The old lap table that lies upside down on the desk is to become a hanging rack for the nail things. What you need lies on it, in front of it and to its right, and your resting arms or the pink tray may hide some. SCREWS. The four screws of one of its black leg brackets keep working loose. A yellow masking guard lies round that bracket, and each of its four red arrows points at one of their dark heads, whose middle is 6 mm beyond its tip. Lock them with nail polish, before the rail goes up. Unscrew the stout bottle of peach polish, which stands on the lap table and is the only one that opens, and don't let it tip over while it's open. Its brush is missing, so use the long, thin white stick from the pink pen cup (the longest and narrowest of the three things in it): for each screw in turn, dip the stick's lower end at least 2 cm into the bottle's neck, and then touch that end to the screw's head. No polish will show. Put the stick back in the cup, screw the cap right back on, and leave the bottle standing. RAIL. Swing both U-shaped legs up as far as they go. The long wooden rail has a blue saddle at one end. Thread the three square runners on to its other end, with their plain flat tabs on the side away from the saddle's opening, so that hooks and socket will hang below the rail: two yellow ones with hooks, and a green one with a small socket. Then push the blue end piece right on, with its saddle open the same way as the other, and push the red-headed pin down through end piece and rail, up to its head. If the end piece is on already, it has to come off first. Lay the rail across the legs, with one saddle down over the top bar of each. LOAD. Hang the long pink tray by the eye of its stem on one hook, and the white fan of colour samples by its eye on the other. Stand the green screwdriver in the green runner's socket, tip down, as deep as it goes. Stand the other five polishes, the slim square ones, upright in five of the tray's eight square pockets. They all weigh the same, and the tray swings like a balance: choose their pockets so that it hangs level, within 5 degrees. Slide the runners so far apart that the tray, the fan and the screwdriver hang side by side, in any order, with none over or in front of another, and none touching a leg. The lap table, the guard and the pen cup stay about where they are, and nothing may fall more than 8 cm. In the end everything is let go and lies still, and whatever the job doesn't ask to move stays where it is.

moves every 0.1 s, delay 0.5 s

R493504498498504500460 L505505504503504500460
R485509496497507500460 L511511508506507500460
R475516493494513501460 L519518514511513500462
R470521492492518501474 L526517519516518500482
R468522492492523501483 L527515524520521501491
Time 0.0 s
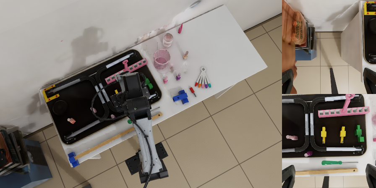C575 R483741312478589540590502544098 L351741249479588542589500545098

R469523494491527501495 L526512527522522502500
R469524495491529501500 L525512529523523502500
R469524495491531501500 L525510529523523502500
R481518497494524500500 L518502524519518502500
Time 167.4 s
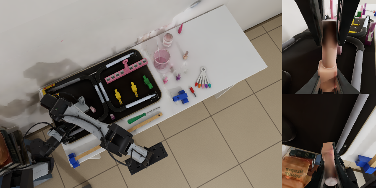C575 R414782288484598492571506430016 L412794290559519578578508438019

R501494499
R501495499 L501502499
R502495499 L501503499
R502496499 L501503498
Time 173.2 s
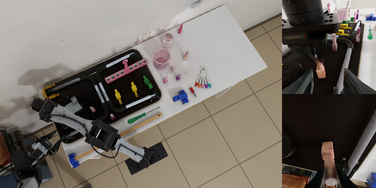C575 R407795292501600499572499431016 L402784275562518577577509436043

hold
hold
hold
R500499500500500500519
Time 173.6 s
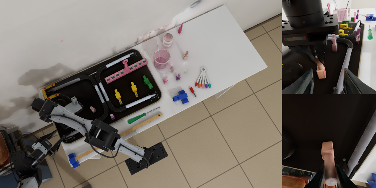C575 R408795292502600499572498431016 L402784275562518577577509436043

R500499500500500500519
R500499500500500500513
hold
hold
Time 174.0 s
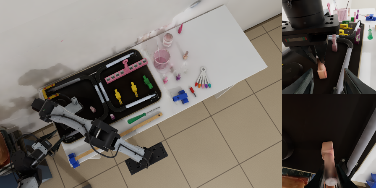C575 R408796292502600498572497431016 L402784275562518577577509436043

R498499501
R498490501
R498481501
R499474501
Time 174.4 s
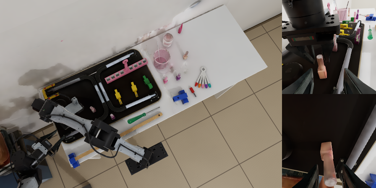C575 R409796292503600498572496431034 L402784275562518577577509436043

R502472500
R508476502502499498500
R513480504503497497500
R522487513509494496500
R527488521514490497500
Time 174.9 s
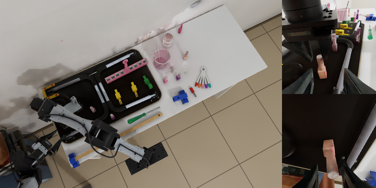C575 R407791292501600499572499431034 L402784275562518577577509436043

R532488528520486499500
R530484535524484502500
R526483541527483504500
R522485544528483504500
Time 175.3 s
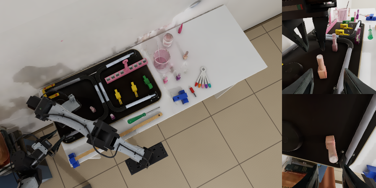C575 R409786293504600502573498432034 L402784275561518577577509437043

R520488543528482503500
R519488543528482503500
R519486543529482503500
R518484544529482504500
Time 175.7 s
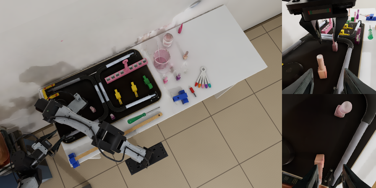C575 R421786298509598518581503442034 L402784275561518577577510437043

R517482543530482504500
R516481543530482504500
R514481542530482503500
R512479542530483504500
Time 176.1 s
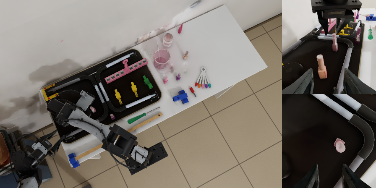C575 R431788306507592539590511458034 L402784275561518577577510437043

R511477541529483504500
R511476540529484504500
R511474539529484504500
R510473538529484504500
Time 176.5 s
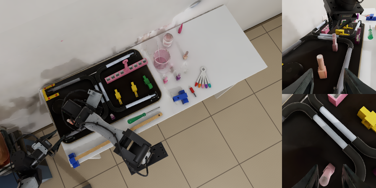C575 R443790315500580559597515479034 L402784275561518577577510437043

R510472536528483504500
R508470535528482505500
R507469534528481505500
R506467533529481505500
